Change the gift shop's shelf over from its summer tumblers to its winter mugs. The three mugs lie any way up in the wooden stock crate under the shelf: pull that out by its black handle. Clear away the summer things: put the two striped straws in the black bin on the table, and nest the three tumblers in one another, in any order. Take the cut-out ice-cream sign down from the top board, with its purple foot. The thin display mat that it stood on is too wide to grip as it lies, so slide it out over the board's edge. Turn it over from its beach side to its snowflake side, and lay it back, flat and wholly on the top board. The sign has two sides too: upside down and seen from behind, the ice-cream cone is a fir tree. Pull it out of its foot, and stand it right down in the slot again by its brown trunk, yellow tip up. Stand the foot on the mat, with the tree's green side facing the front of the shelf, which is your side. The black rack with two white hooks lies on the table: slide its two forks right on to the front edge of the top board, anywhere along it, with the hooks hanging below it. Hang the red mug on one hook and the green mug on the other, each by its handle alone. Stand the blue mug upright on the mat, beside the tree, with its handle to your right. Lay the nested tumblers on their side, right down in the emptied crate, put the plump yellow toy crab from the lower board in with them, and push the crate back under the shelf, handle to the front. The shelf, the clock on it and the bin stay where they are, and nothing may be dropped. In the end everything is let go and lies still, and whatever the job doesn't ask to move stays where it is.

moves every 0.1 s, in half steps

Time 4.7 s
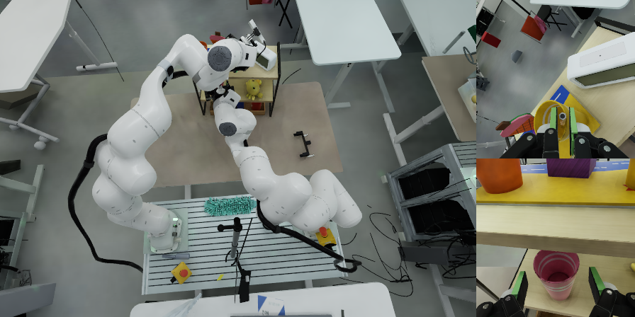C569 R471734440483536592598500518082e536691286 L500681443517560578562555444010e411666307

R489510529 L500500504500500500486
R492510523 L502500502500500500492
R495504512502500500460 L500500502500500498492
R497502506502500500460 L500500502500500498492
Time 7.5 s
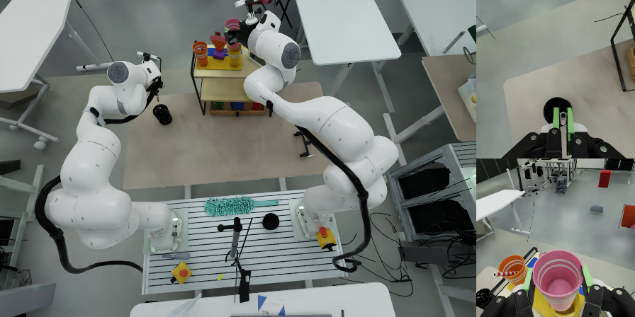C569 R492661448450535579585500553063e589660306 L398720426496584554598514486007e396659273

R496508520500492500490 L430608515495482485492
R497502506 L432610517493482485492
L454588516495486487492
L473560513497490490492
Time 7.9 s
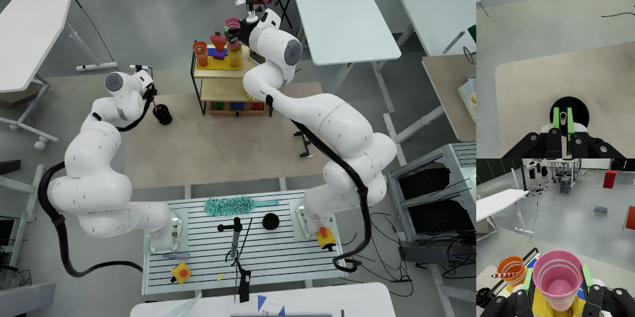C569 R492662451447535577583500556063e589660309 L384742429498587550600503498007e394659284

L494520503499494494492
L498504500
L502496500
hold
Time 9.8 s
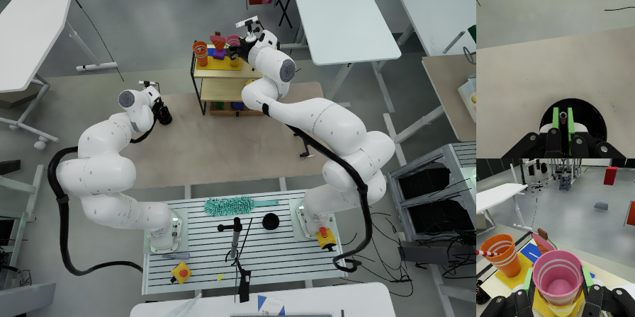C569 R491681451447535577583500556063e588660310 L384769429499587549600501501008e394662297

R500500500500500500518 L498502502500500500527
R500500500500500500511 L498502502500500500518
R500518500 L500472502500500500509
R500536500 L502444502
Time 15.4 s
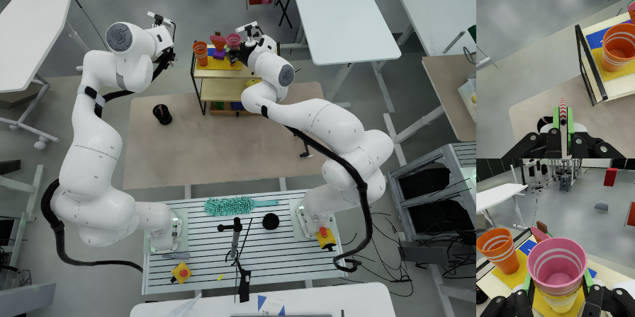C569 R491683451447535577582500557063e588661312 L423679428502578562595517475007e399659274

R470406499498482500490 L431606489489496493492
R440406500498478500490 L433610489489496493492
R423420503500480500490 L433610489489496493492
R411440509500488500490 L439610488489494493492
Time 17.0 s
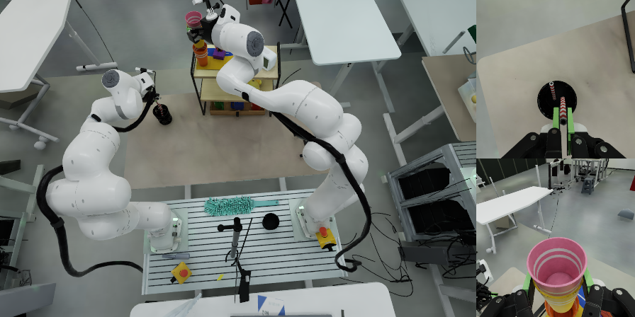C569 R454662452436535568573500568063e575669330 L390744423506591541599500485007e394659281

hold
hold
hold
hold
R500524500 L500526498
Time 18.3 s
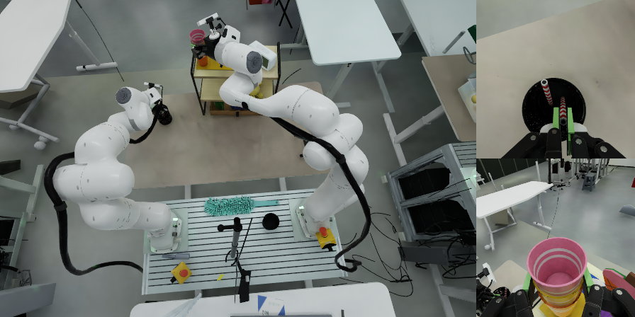C569 R454681452436536568573500569063e576669330 L390768422507591540599499485007e394660292

hold
R500498500502502500517 L500498504500500500528
R500498500502502500517 L500500502500500500528
R500500500500500500517 L500500502500500500527
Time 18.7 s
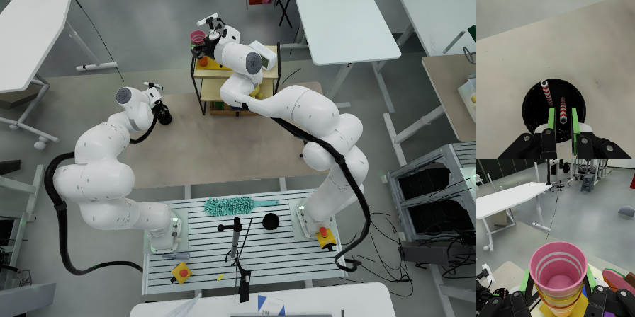C569 R454681451436535569573500568073e576669330 L390768422507591540599499485022e394660292

R500502500500500500511 L500502500500500500518
R518494484 L500474502502500500509
R530484465 L500446502
R558488441492508499500 L520404504509518495500
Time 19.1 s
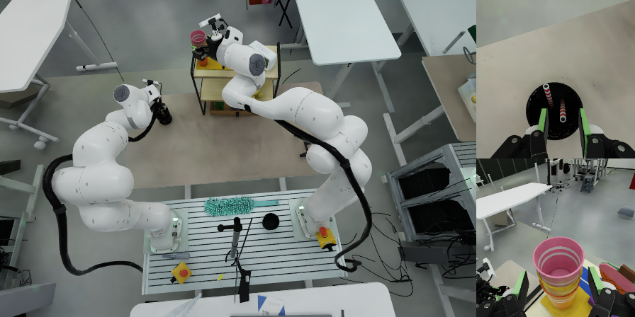C569 R457679449436535569573500568080e578667327 L390764423507590542599500485036e394660290

R571500435486516499500 L538386506513534491500
R579544457480526498500 L559384514517538486540
R580578484478532498500 L565394516517536486540
R583596512478536498500 L572396521517530486540
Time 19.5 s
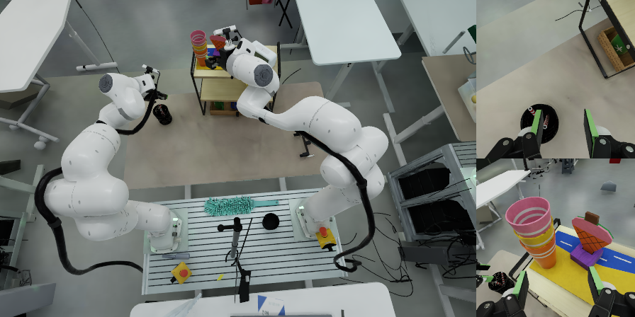C569 R474689441451547574585509552080e587661313 L402737427527583549590495458052e392659281

R583584514480536498500 L572396519517528486531
R567554511484530498500 L574396519517524488523
R543536508488522499500 L574398519517522486513
R518514504494510499500 L576400522517518488505
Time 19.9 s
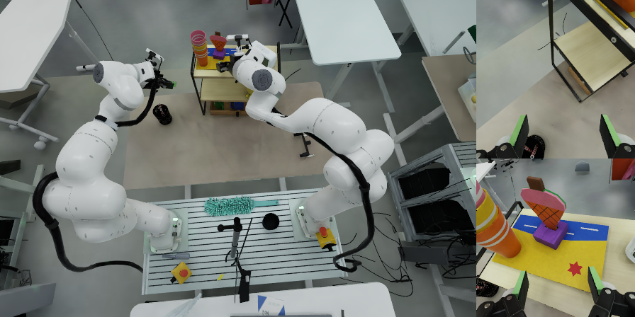C569 R486700443465555576593513533080e589660311 L418715431543573553581494442079e391659279

R506504503 L578402522519516486500
L582404524519512488500
L582406524519510488500
L585410530521506488500
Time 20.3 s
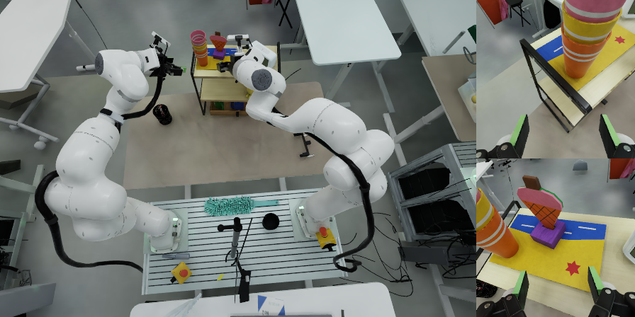C569 R487700443466555576594512533080e589660311 L436695436554560559575496434079e392659281

L589414533523504486500
L571448533521500490500
L551474529517498494500
L518494518508498497500
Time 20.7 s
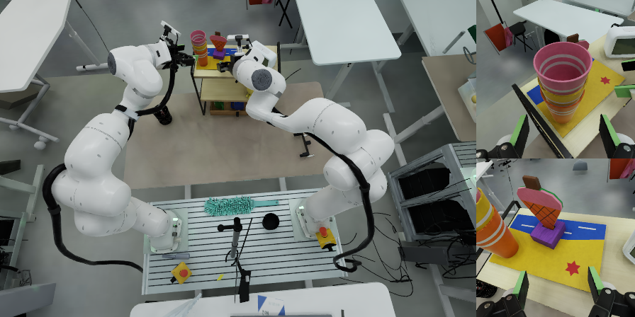C569 R487700443466555576594512533080e589660311 L449685442558548566575500434079e394659284

L506496505
L498496498
hold
hold
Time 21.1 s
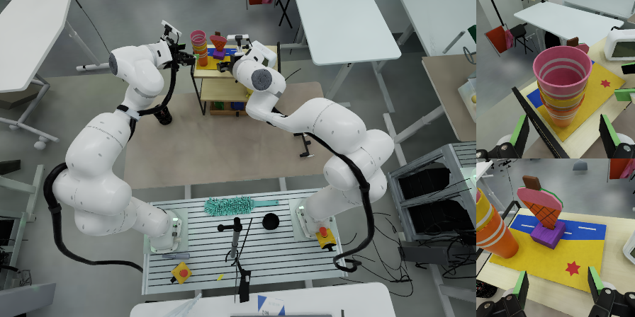C569 R487700443466555576594512533080e589660311 L449685442558548566575500434079e395660286

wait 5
L512512517
L527526535
L536530548
L536524546
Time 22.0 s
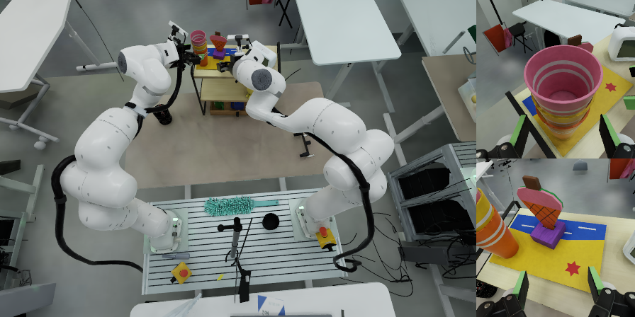C569 R487700443466555576594512533080e589660311 L453690447558548566575500434079e397660291

L523512528
L514508517
L505502509500500500460
L504498504500500500460
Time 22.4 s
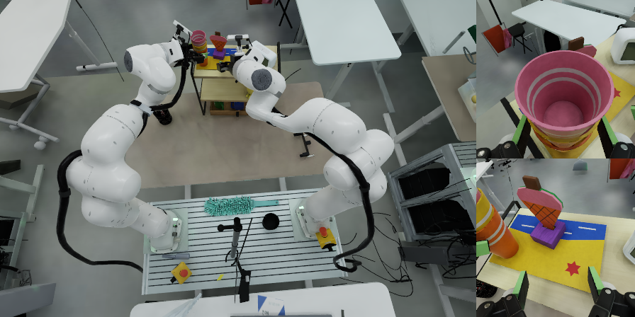C569 R487700443466555576594512533080e589660311 L457692451558548566575500434071e400661295

L502498504500500500460
L500500504500500500460
L500502504500500500460
L500502502500500500460
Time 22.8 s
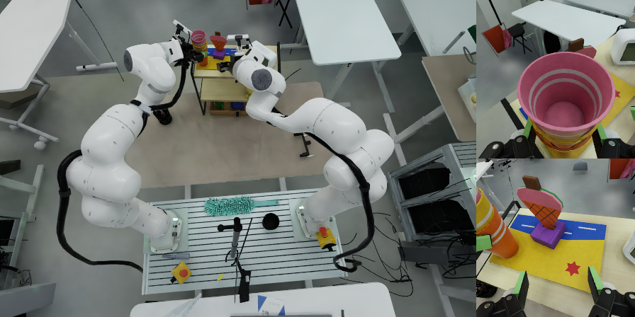C569 R487700443466555576594512533080e589660311 L457691451558548566575500434061e399661294

L491478493500500500460
L479456484
L457412490500512500490
L442390500500524500490
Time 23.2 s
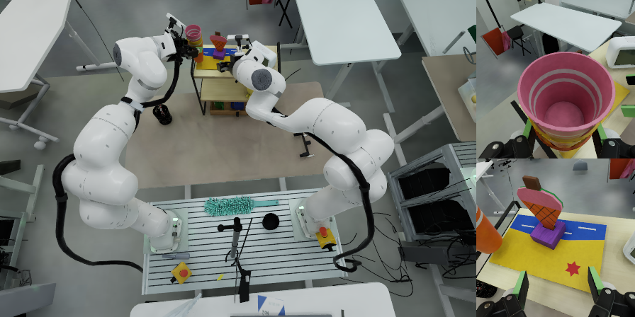C569 R487700443466555576594512533080e589660311 L451680449561548563571500430061e397661292

L420444500500528500490
L415512488500524498490
R492500501502512496500 L439584466500518498490
R485498505507524495500 L460600454502516498490
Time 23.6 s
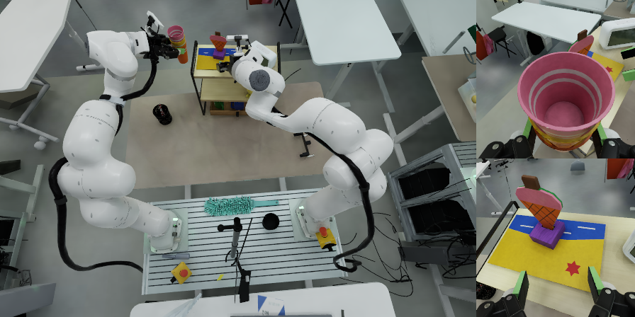C569 R486700443468555577594512531080e589660312 L436683447570549553560500420061e395661294

R462494514513542491500 L479610446502512498490
R446492521515550489500 L479614450502510496490
R435494528517554488500 L481612452502508498490
R439494530517554490500 L485610452502506498490
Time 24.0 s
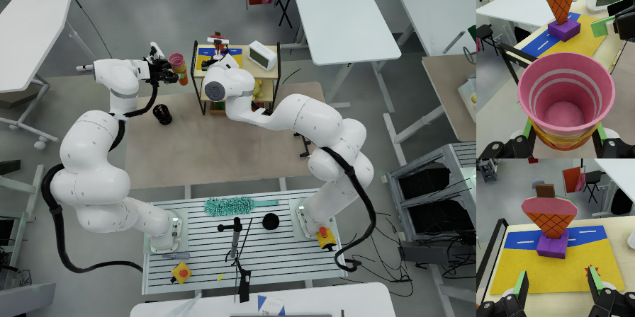C569 R477700446499549587600503500080e577665322 L432708437574549547554500416061e392660289

R465496531515542493500 L487612452
R480498524511530495500 L487612452
R499492512506514499500 L491614451
R504490502502506500500 L493612453
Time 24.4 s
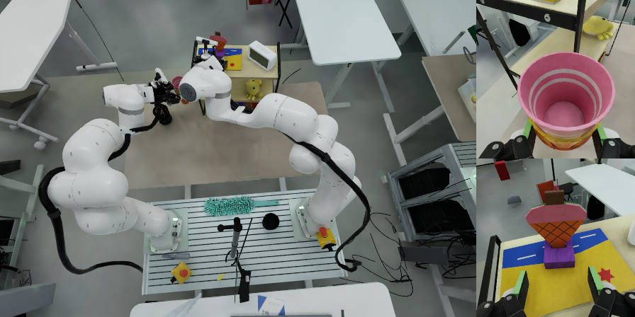C569 R472700451520542588597500477080e563675331 L428736425574549546552500415061e391660287

R502494496 L494614455502494498490
R504498498 L494614457502490498490
L496616457502486500490
L498616460502484500490
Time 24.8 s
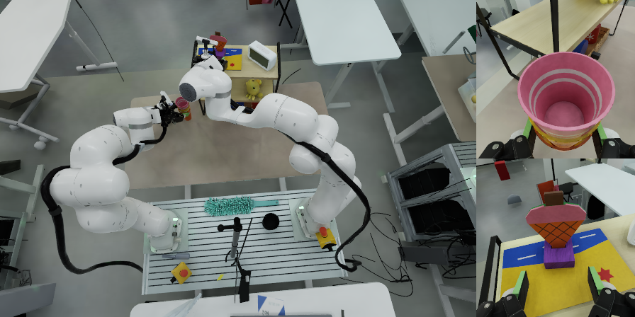C569 R472700451520543588597500477080e563675331 L427761416571549551558499419061e391660289

L499586472502484500490
L502560482502488498490
L500518498502494498490
L500504500
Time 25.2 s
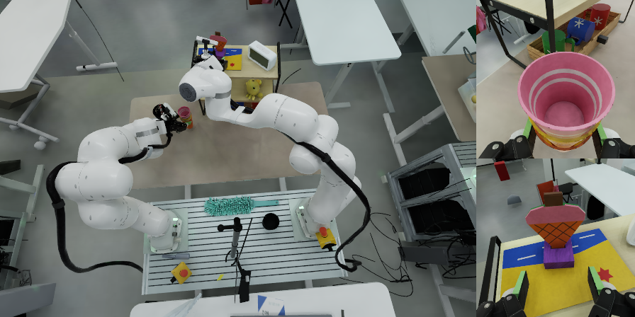C569 R472700450521542588597500477080e563675331 L427773412568549556564500423061e393661293

L500494502
L500494500
L500496500
L500496500
L500496500
hold
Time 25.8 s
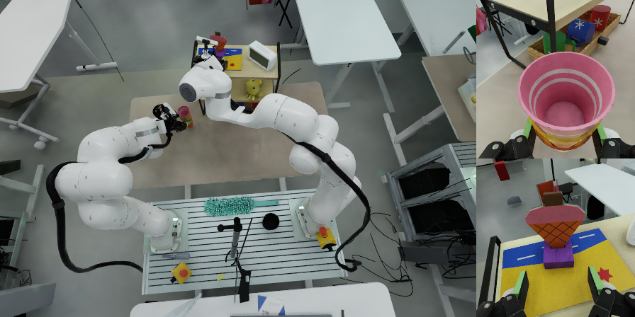C569 R472700450521543588597500477080e563675331 L427772413568548556564500423061e393661293

hold
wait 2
R503506514 L500518500
R507512529 L500538500
R508520545 L500540502
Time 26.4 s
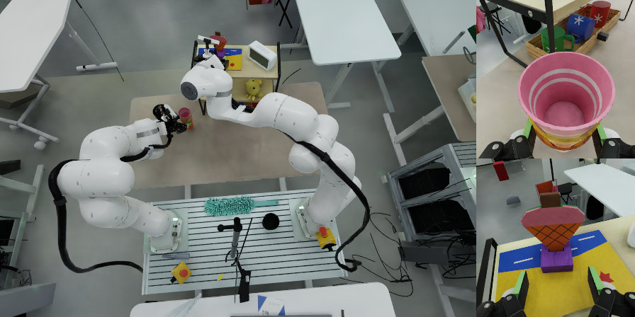C569 R474702454521543588597500477080e563676332 L427777412568548555564499423061e394661295

R507522551 L502524504
R504518543502498500500 L501502506
R503514534 L500504502
R502508524 L500502502502498500519
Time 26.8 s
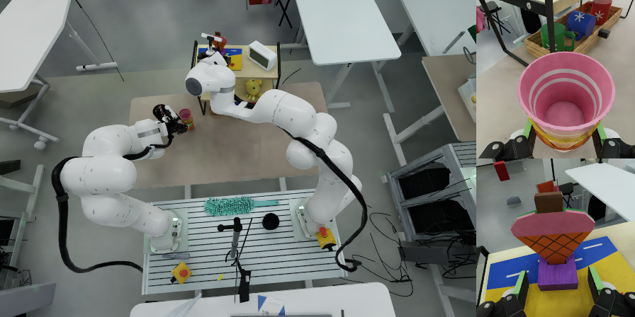C569 R475706461521542588597500477080e562678335 L427778413568548556564499423061e394662297

R502506522 L500502502502498500519
R499502514500498498460 L500502502500500500519
R497500508500498498460 L500504500500500502512
R498498504500498500460 L481490484
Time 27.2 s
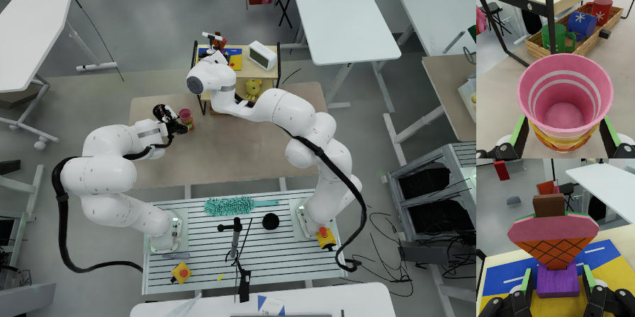C569 R476706463520542588597500478063e562679337 L426778413567548556564500423080e394661295

R498498502500500500460 L461476468
R498500502500500500460 L444436454509504515500
R498500502500500500460 L438412454517508530500
R498500502500500500460 L460384478522510544500
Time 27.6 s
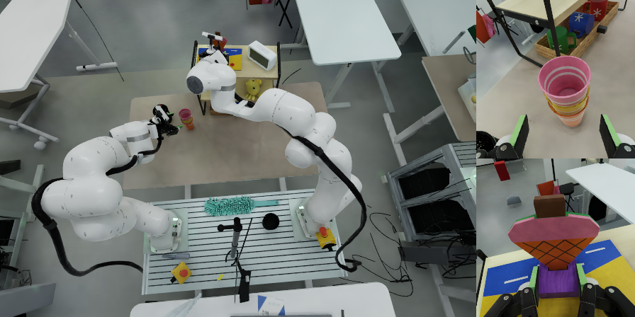C569 R475706463520542588597500478051e562679337 L416764406562552559560517422080e388660278

R500500502500500500460 L478378494523514550500
R497482488 L496374520519516554500
R497462474500498500490 L500378524517518554500
R520450436500486500490 L507380535513520554469
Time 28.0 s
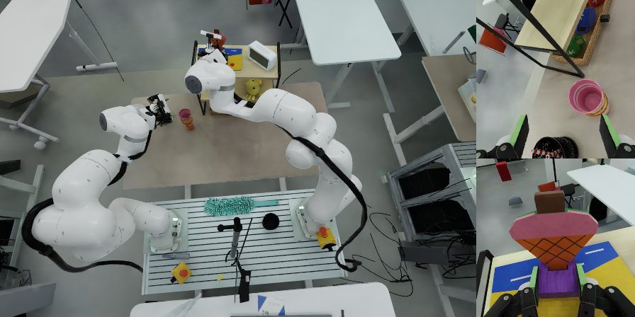C569 R474701460518542589598500480051e564676333 L415737410547564561536549421078e389661261

R549454412500476500490 L514380542511520553469
R576474399500470500490 L525386551507524553473
R578488401500470500490 L530390559507526553483
R570502402498468500490 L539402570505528553492
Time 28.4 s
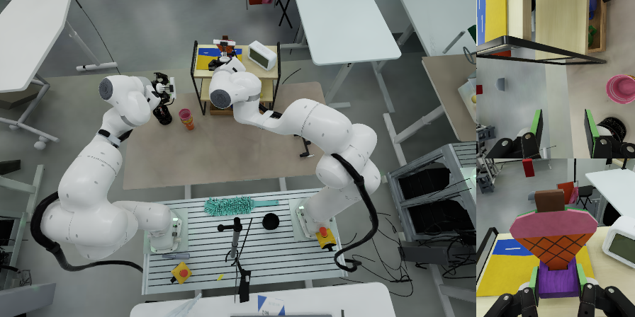C569 R487695440500542591600499501051e584662312 L421713420532574559498563422049e396660265

R574500403498466502490 L547406575505528553500
R576498401498462502490 L558418582503532553500
R572500399500460502490 L562424588503534553500
R568506398498458502490 L571444595503536551500
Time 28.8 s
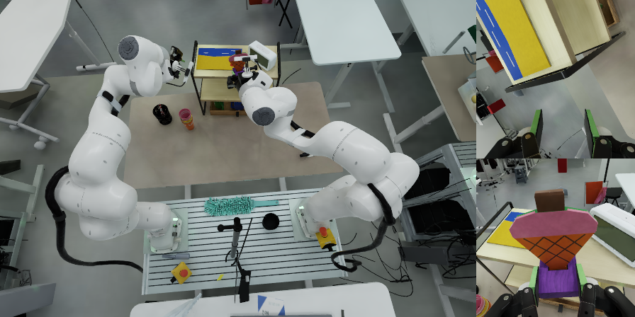C569 R500694420475541588596499528051e604660289 L434697437516581556455557431049e400660284

R566506396498456502490 L579454600503538549500
R564508396498452502490 L585472599503542549500
R563508394498450502490 L585480601505542549500
R556516397496446500490 L589498599505546547500
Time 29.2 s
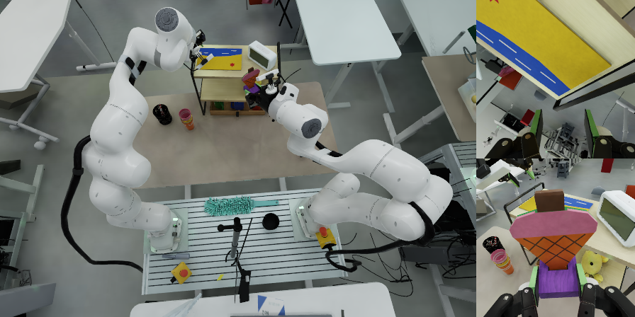C569 R511694402450541577584499555051e626666278 L450692454505583556423539450049e404666308

R550518398496444500490 L591510597505548547500
R533522429496456502490 L587526595506552545500
R520520458498468502490 L587536593508556545500
R505512488500486500490 L564536567507546533500
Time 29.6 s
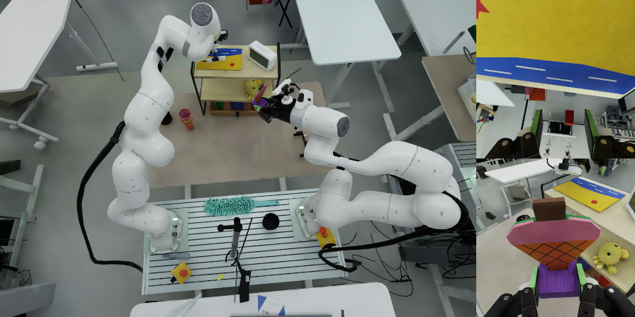C569 R519698387429542556561499579051e658684288 L471700475501580559401508491049e417685334

R498506496 L540530544506532523500
L509506515503516512500
L500496504
hold
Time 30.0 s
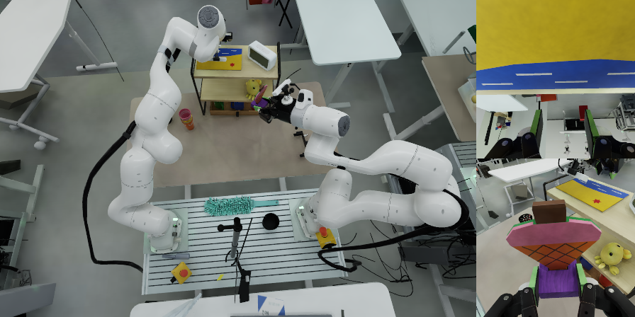C569 R518698387428542555560499580051e659685289 L474702479501579561400500501049e421693339

hold
hold
L502512498
L502526496
L500532496
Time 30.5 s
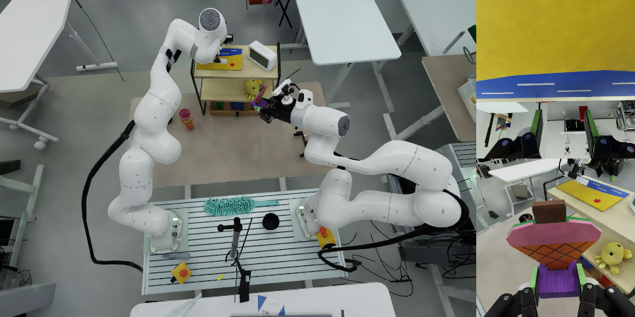C569 R518698387428542555560500580051e659685289 L475705478501580561400500501049e420691338

L498530498
L498518498
L500512498
L498508500
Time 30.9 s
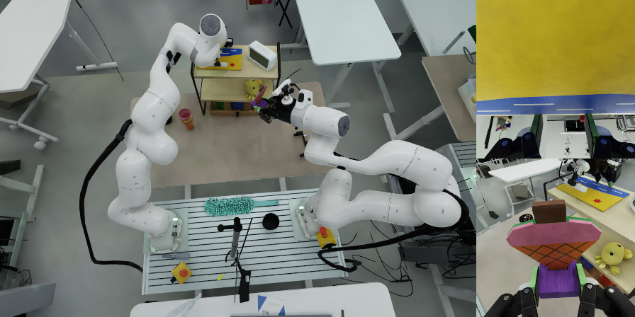C569 R518698387428542555560500580051e659685289 L474709478501580561400500501049e418688336

L498508500
L500506500
L500506500
L500506500
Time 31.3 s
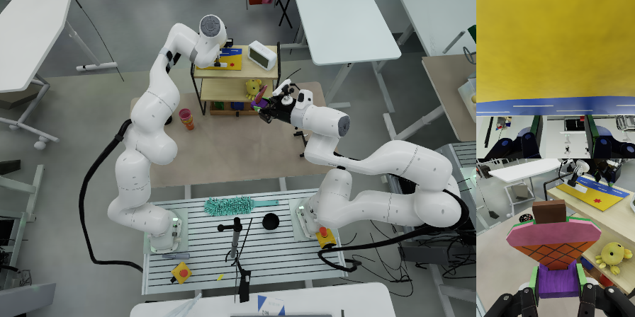C569 R518698387428542555560500580051e659685289 L474709478501579561400500501049e417688336

L500506500
L500506500
L500506500
L500506500
L500506500
L500506500
L500506500
L500506500
L500506500
L500506500
L499502494
L499496490
L499498472
L498498458
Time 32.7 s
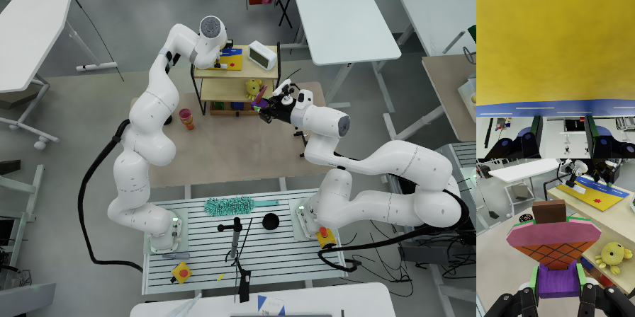C569 R518698387428542555560500580051e659685289 L474709475501579561400500501049e416685333

L497498449
L497502449
L498506454
L501506452
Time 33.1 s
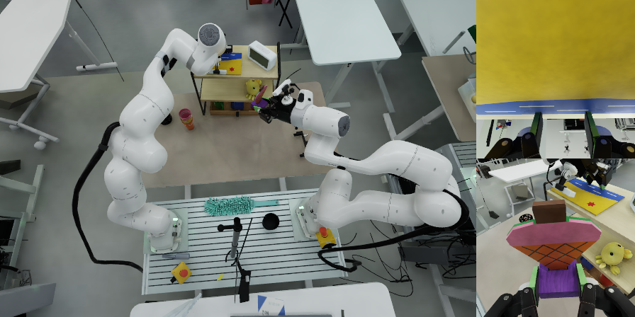C569 R518698387428542555560500580051e659685289 L474708466501579562400500501049e412676324

L499506450
L499508450
L498506464
L498506476
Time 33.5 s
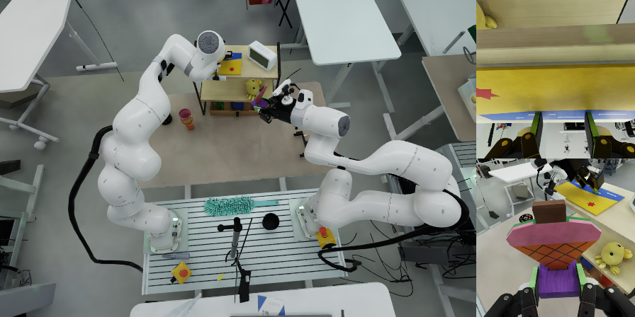C569 R518698387428542555560500580051e659685289 L474708458501579562400500501049e410671317

L501506488
L501506494
L500478498502502502500
L500452500503504506500
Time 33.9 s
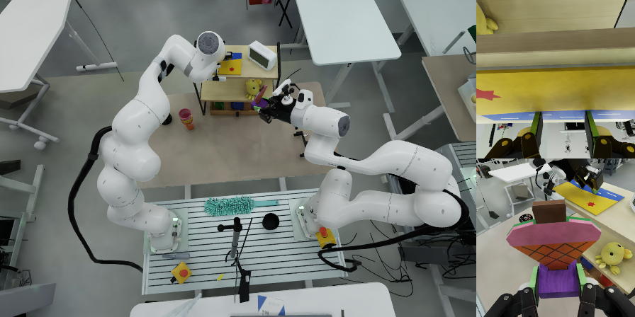C569 R518698387428542555560500580051e659685289 L474706458501578562400499502049e410670316

L499426494522510526500
L495420485538516544500
L500430464545518553500
L494432455543518554500
